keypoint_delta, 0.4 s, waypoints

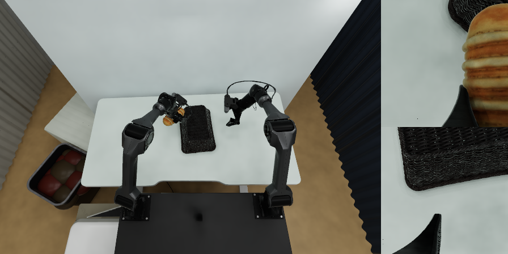R 190 975 590, -43 90 -2, 7 6 100, 99. L -108 994 599, 4 97 22, 76 11 -64, 56. Camera 1144, -1 88 47, 100 1 0

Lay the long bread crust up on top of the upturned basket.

R497492505513507494497499504 L546501511522488452582507485
